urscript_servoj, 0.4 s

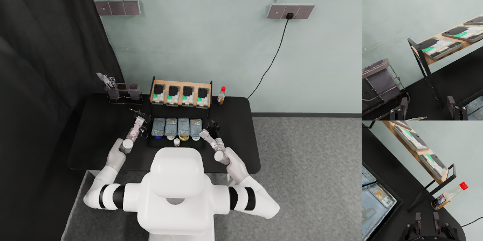R joints 3 41 -33 -104 -4 17 -17, 519 -208 114, 97 17 -18, 24 -68 69, 23. L joints -11 35 26 -82 -15 -5 3, 590 226 107, 95 -29 -10, -30 -90 -32, 70. Camera -173 -7 1263, 53 -1 -85, 1 -100 1
servoj([0.0494, 0.7238, -0.5835, -1.8097, -0.0749, 0.2903, -0.2917]) # right
rq_move(172) # right
servoj([-0.1839, 0.6163, 0.4534, -1.4260, -0.2665, -0.0903, 0.0547]) # left
rq_move(0) # left

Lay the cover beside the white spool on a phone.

servoj([0.0446, 0.7300, -0.7643, -1.9785, -0.3393, 0.6517, -0.3196]) # right
rq_move(176) # right
